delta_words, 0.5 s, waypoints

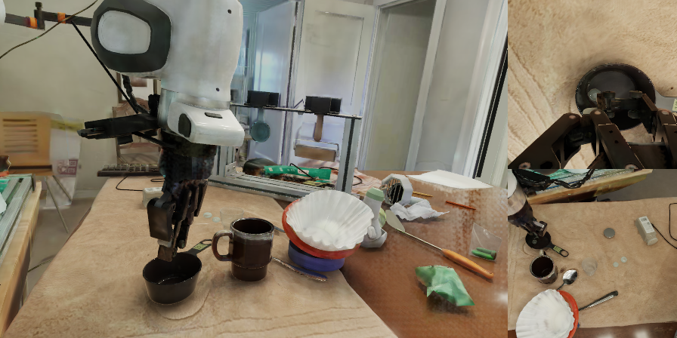R -102 221 429, -13 99 3, 23 0 97, 37. Camera 295, 2 22 97, 100 -7 0

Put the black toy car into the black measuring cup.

R right 2 away 1 tipaway 0 close 37
